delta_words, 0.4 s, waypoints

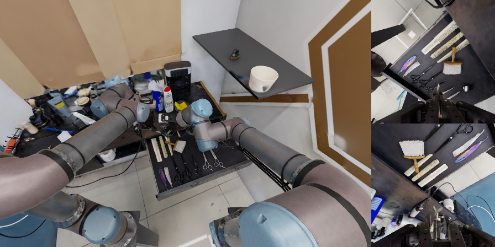R -116 670 495, -60 76 24, -37 0 -93, 26. L -173 693 517, 46 87 -19, 37 0 93, 3. Camera 921, 0 78 63, 100 0 0

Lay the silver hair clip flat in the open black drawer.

R left 20 down 26 away 7 tipaway 0 close 1 L right 0 close 3
